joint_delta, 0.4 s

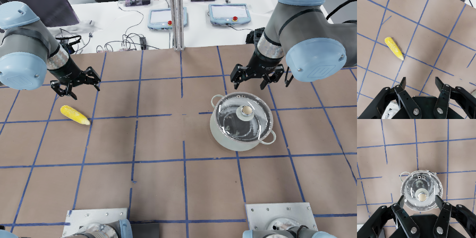R joints 89 -89 96 -99 -89 3, 505 -241 281, 0 1 -100, -6 -100 -1, 84. L joints -77 -94 -97 -78 91 -11, 535 364 253, -1 1 -100, 41 -91 -1, 85. Camera 160 -6 785, 42 3 -91, -3 -100 -5

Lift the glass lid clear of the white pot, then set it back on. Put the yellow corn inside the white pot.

R483446621430493483500 L623412428658496331500
